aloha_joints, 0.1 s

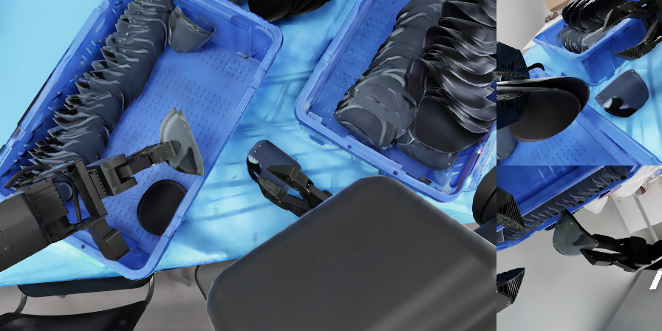R joints 37 -26 31 -99 65 -8 -51, 235 -66 226, 90 41 16, 6 -48 87, 50. L joints -49 65 -65 -112 -67 -43 -1, 366 65 288, 12 -79 -60, 40 59 -70, 14. Camera 156 21 996, 14 -8 -99, -51 -86 0
[-0.847, 1.135, -1.129, -1.950, -1.177, -0.755, -0.026, 0.14, 0.638, -0.449, 0.540, -1.722, 1.140, -0.146, -0.889, 0.53]

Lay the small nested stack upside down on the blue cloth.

[-0.753, 1.192, -1.125, -1.975, -1.160, -0.629, 0.106, 0.00, 0.597, -0.414, 0.559, -1.679, 1.102, -0.202, -0.938, 0.53]
